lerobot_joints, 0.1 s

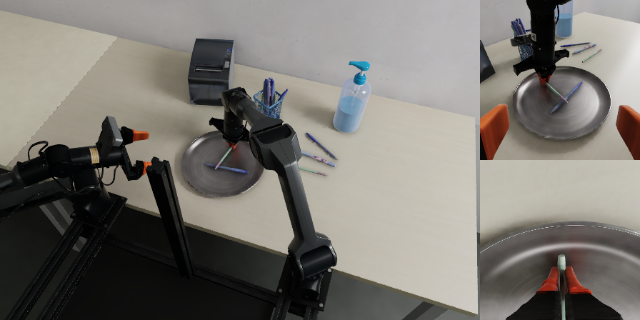R joints 34 139 -108 2 62 53, 356 31 17, 7 4 -100, -14 -99 -5, 5. L joints -45 6 -5 1 23 -1, 127 177 190, 68 -66 -31, -70 -71 -3, 99. Camera -398 -278 1019, 56 21 -80, 36 -93 0
{"right_j1.pos": 33.7, "right_j2.pos": 138.5, "right_j3.pos": -108.3, "right_j4.pos": 1.6, "right_j5.pos": 61.6, "right_j6.pos": 52.9, "right_grip.pos": 5, "left_j1.pos": -45.2, "left_j2.pos": 5.6, "left_j3.pos": -5.4, "left_j4.pos": 0.7, "left_j5.pos": 23.0, "left_j6.pos": -1.0, "left_grip.pos": 99}

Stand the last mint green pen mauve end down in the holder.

{"right_j1.pos": 33.8, "right_j2.pos": 132.9, "right_j3.pos": -108.5, "right_j4.pos": 1.1, "right_j5.pos": 65.3, "right_j6.pos": 53.3, "right_grip.pos": 0, "left_j1.pos": -45.2, "left_j2.pos": 5.6, "left_j3.pos": -5.4, "left_j4.pos": 0.7, "left_j5.pos": 23.0, "left_j6.pos": -1.0, "left_grip.pos": 100}
